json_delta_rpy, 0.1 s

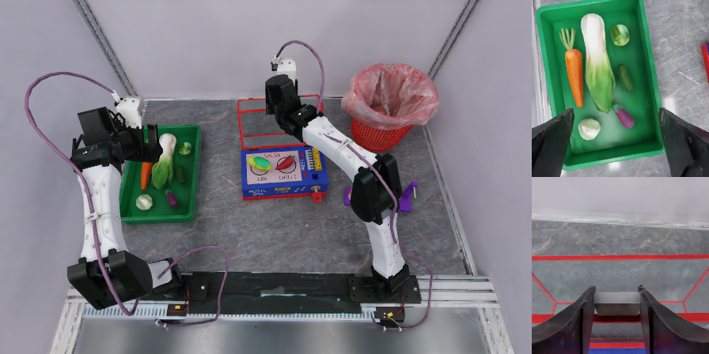R 523 -8 234, 92 8 -39, 8 -100 0, 40. L 327 365 258, 76 -9 -64, -13 -99 -1, 81. Camera -159 7 949, 49 3 -87, 1 -100 -3

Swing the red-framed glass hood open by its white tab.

{"right": {"position": {"x": 0.3, "y": 0.0, "z": -0.3}, "grip": 0.36}}
